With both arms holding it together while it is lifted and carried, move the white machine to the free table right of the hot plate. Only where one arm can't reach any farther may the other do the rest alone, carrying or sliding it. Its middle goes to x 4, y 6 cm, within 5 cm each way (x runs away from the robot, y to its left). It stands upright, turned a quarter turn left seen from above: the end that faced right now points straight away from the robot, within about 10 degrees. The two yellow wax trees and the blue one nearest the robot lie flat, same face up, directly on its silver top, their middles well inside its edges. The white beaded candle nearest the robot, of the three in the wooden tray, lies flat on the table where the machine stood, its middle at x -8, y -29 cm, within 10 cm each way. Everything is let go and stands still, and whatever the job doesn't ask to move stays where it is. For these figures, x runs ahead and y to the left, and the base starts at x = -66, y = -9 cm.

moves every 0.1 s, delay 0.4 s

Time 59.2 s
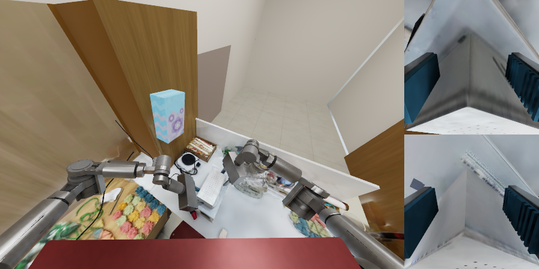C544 R529664324472596494521500402057e596603287 L496665301546588510478500598058e398586296 E500543

R501499502 L505498507
R504500508 L509499512
R506500510 L510499514
R505500508 L510499512
R505500509 L510499513
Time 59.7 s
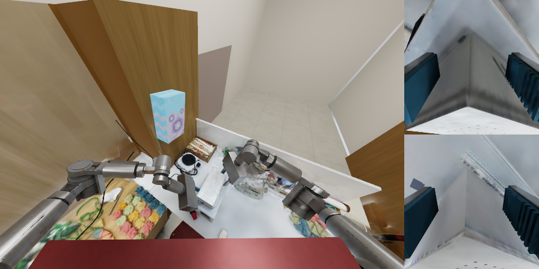C544 R530664324472596494521500402057e597603287 L496666301546588510478500598058e399586296 E500543

R502499504 L507498508
R502499504 L507498508
R504500507e496501500 L509499512
R505500509e495501500 L510498513
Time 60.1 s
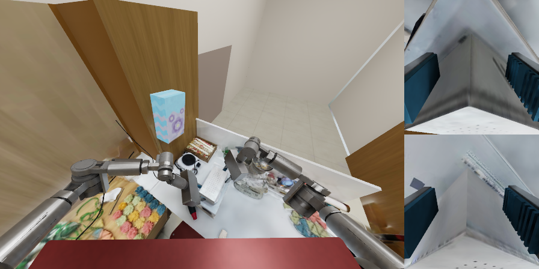C544 R533664329472596494521500402057e597601288 L499666306546588510478500598058e401586296 E500543

R505500509 L511498513
R505500509 L511499512
R501500504 L507498508
R499504501 L504503505
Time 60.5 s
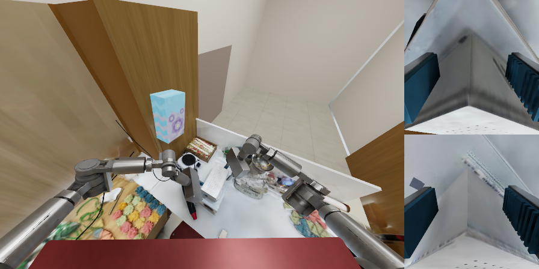C544 R536664333472596494521500402057e596600289 L502667310546588510478500598058e405586296 E500543

R499510501 L505509505
R499512501 L505511505
R500512501 L505511505
R499512501e493506496 L505510505
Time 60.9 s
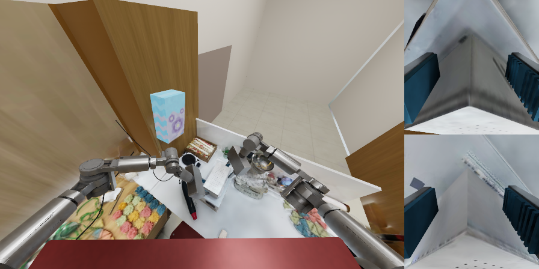C544 R538665337472596494521500402057e596599290 L504667314546588510478500598058e408586296 E500543

R498509500e493505496 L504507504
R497509499 L503508503
R497512498 L503510502
R497513497 L502511501
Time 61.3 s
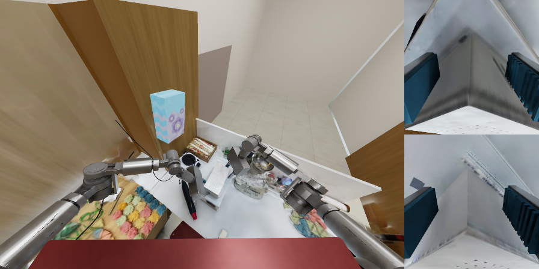C544 R539670338472596494521500402057e595600289 L505673315546588510478500598058e410589295 E500543

R497513498 L502511502
R497513498 L503512502
R497512498 L503512501
R497507497 L502506502
